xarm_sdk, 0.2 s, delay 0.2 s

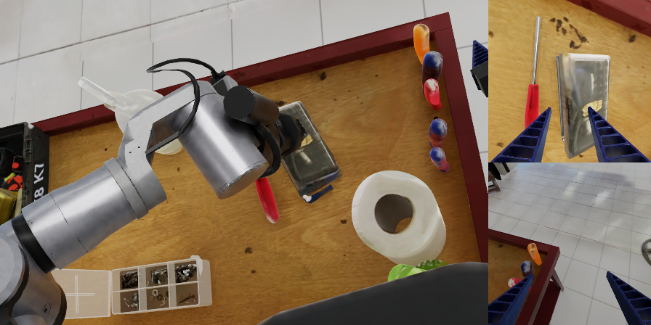R 439 -220 166, 81 12 -58, 15 -99 0, 103. L 433 136 61, 26 1 -97, 20 -98 4, 52. Camera 131 -71 860, 34 30 -89, -24 -89 -39
right.set_servo_cartesian([438.6, -219.7, 165.9, 179.5, -54.6, 9.0])
right.set_gripper_position(850)
left.set_servo_cartesian([432.7, 135.7, 61.2, 177.4, -14.6, 12.2])
left.set_gripper_position(425)

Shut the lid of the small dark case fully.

left.set_servo_cartesian([432.6, 144.4, 50.3, 179.9, -15.0, 11.6])
